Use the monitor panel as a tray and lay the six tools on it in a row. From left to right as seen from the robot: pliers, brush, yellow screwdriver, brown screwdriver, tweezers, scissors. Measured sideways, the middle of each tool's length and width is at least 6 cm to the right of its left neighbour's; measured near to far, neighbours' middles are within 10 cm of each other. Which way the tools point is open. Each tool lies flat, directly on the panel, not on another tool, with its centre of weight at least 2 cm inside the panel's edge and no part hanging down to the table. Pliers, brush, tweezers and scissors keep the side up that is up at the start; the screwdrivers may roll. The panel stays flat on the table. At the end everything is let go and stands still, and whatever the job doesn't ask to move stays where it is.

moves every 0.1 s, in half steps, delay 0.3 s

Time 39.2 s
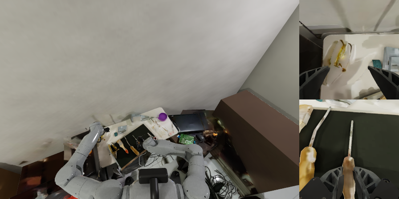C546 R473785378462583540573500568018e571717330 L385763399484590541593500537073e383698294

hold
hold
hold
R500470502
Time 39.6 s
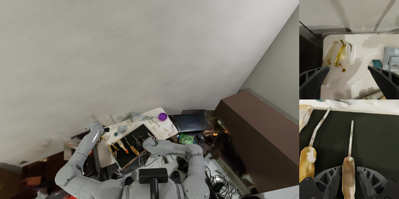C546 R473785378462583540573500568031e571716331 L385763399484590541593500537073e383698294

R502440502
R541430530502510500500
R578440551500520500500
R605470566500526498500
R610492569500526498500
R616504566500528498500
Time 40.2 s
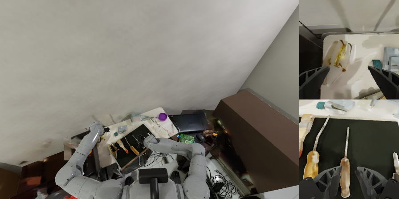C546 R478775381463584541576501565031e575713330 L385763399484590541593500537073e383698294

R616502568500528498500
R616504566498526498500
R616504568498526498500
R616502568498528498500
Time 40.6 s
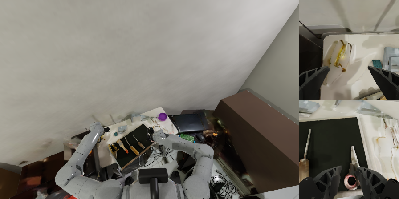C546 R500774394473584546587501550031e585710327 L385763399484590541593500537073e383698294

R616502566498528498500
R616502566498526498500
R616502566498526498500
R616504566500528498500
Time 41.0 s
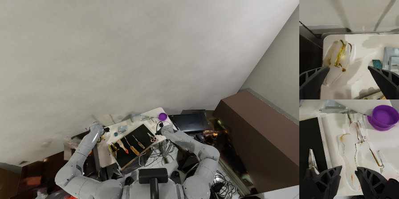C546 R523775407482585549595501533031e591707324 L385763399484590541593500537073e383698294

R613506565500528498500
R586518550500522498500
R558528535500516500500
R524520518498508500500
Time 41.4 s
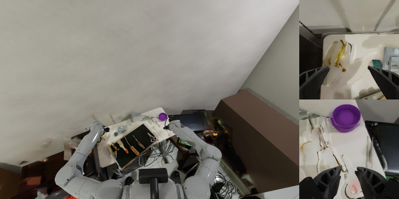C546 R547777420492586550599501514031e593706323 L385763399484590541593500537073e383698294

R509510502
R496502499
hold
hold
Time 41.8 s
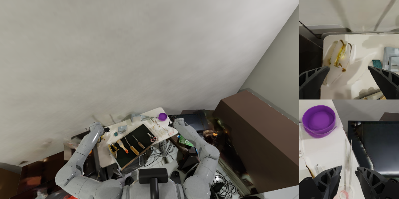C546 R557781426498587550600500504031e591706325 L385763399484590541593500537073e383698294

R498520498
R495542497
R497548495
R501540496
R502526498
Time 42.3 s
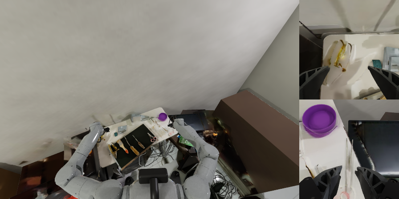C546 R557783426498586550600500505031e590707325 L385763399484590541593500537073e383698294

R500520498
R498510500
R500504500
hold
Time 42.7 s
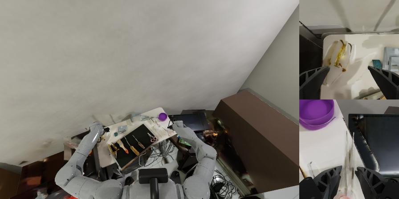C546 R557790425498587550600500504031e588709325 L385763399484590541593500537073e383698294

hold
R500502500500500500469
R500502500500500500469
R502502500500500500483
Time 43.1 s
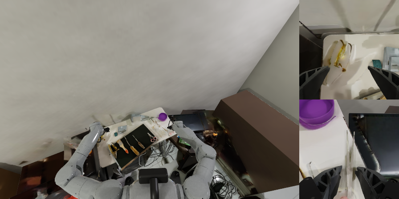C546 R556791426498587550600500505031e588709326 L385763399484590541593500537073e383698294

R502502498500500500490
R502502498500500500490
R502502498500500500490
R502488498
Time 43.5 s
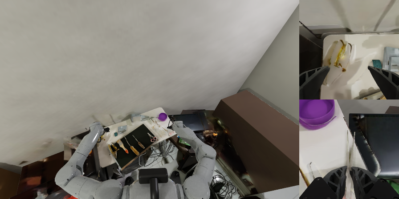C546 R556791426497587550600500505011e588709325 L385763399484590541593500537073e383698294

R502472500
R499448504
R498428509
R498448509
R498476509
R497492505
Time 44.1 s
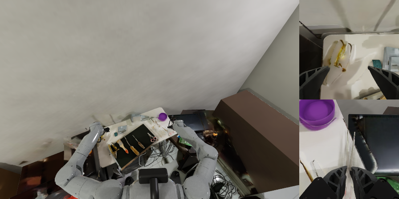C546 R557785424498587549600500505011e589708325 L385763399484590541593500537073e383698294

R497492505
R497492505
R497492505
R498492502
R498496502
hold
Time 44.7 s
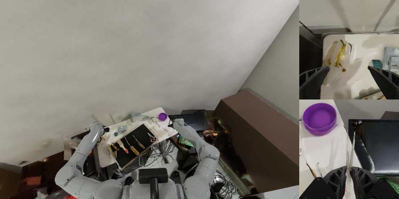C546 R557781425498587550600500505011e591706325 L385763399484590541593500537073e383698294

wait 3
R475492487500492500490
R450486474500486500490
R417482456500478500490
R400482443500474500490
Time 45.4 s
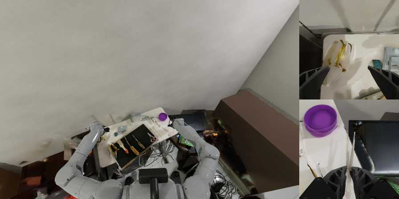C546 R556781425497587550600500506011e591706325 L385763399484590541593500537073e383698294

R389488437500472500490
R391496435498470500490
R386502434498470500490
R386506434500472500490
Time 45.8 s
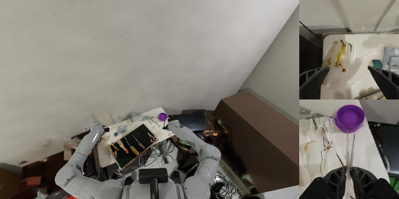C546 R538776416489586550598500521011e592706324 L385763399484590541593500537073e383698294

R384506432500470500490
R386506434498470500490
R389506435498470498490
R389508435500470498490e455500528
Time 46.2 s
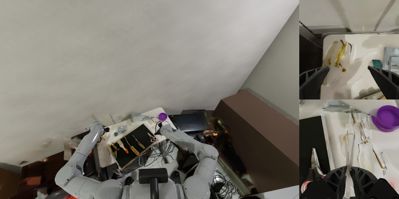C546 R515775404479586546591500541011e589707326 L385763399484590541593500537073e383698294

R410524447500476500490e460500523
R433538461500482500490
R469544480500492498490
R488542490
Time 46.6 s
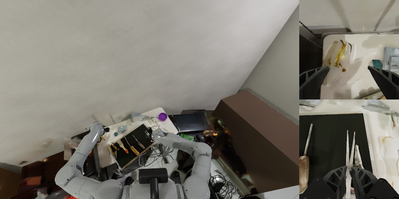C546 R493777391470586540581500559011e581709330 L385763399484590541593500537073e383698294

R501532496
R501524494
R499514496
R499508496e501492504
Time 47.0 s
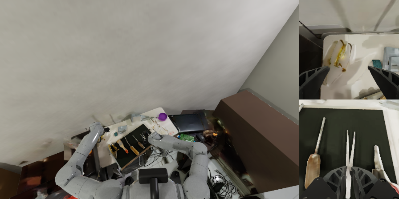C546 R487784388468586539577500563011e577711331 L385763399484590541593500537073e383698294

R500504498e501492504
hold
hold
hold
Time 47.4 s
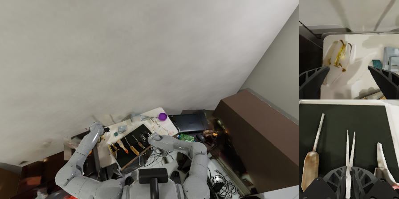C546 R487786388468587539578500563011e576711331 L385763399484590541593500537073e383698294

R500502498500500500515
R500502498500500500515
R500502498500500500511
hold
hold
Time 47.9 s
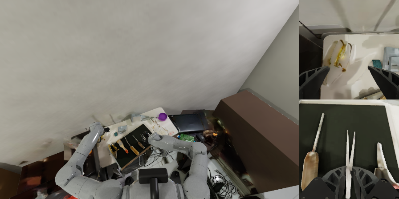C546 R487786388468587539577500563018e576711331 L385763399484590541593500537073e383698294

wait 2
R502478498
R502454498
R511422504
R521406504
R531420502
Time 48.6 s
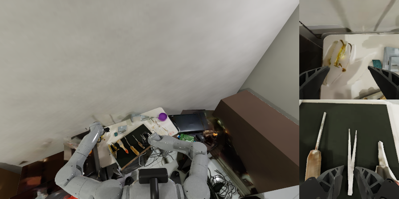C546 R487784386469587538577500563024e577710331 L385763399484590541593500537073e383698294

R534440497
R522470499e524468497
R507486505e509476502
R503492505
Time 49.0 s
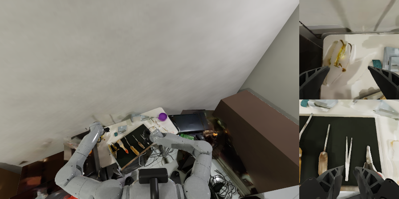C546 R491770385468587538577500563024e582704331 L385763399484590541593500537073e383698294

R503494504
R501496504
R501496504
R501496504
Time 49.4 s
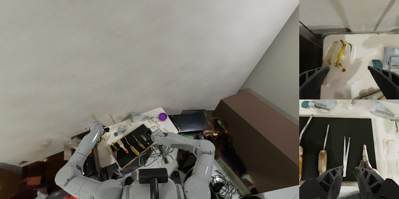C546 R493767385469587539577500563024e585701331 L385763399484590541593500537073e383698294

R500496502
hold
hold
hold
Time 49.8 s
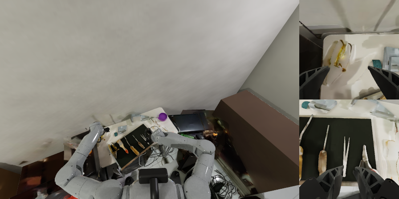C546 R493767385468587539577500563024e585701331 L385763399484590541593500537073e383698294

hold
hold
hold
hold
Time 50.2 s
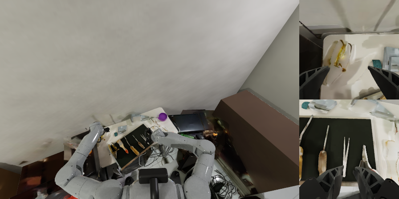C546 R493767385468587539577500563024e585701331 L385763399484590541593500537073e383698294

hold
hold
hold
hold
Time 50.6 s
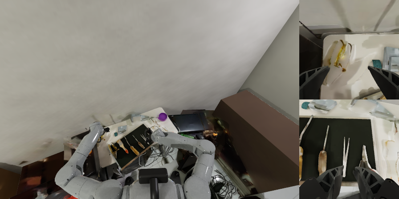C546 R493767385468587539577500563024e585701331 L385763399484590541593500537073e383698294

done
